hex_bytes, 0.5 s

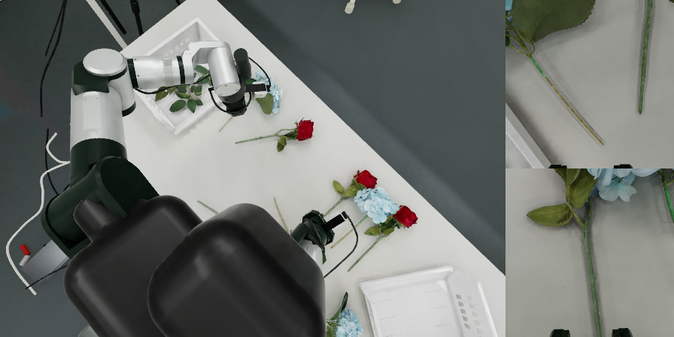R 237 967 -2, 49 78 39, 58 5 -82, 23. L -54 877 380, 10 99 2, 19 0 -98, 24. Camera 1056, 0 98 18, 100 0 0

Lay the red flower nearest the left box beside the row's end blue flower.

86E8236FE7A37DB8F9B948D792D86C800800800B9A
